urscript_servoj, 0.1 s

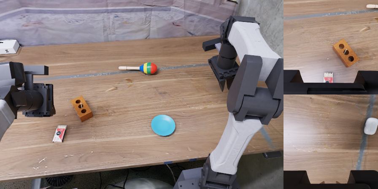R joints -19 105 96 -74 8 -22, 297 -391 143, 7 -16 -98, 5 -98 17, 23. L joints 3 67 55 -40 9 10, 286 250 141, 61 -12 -78, -17 -98 1, 32. Camera -128 2 699, 62 -11 -78, -16 -99 1
servoj([-0.3292, 1.8269, 1.6736, -1.2991, 0.1334, -0.3875]) # right
rq_move(176) # right
servoj([0.0601, 1.1754, 0.9613, -0.6973, 0.1544, 0.1828]) # left
rq_move(145) # left

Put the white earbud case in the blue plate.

servoj([-0.5540, 1.9577, 1.8847, -1.2503, -0.1201, -0.5517]) # right
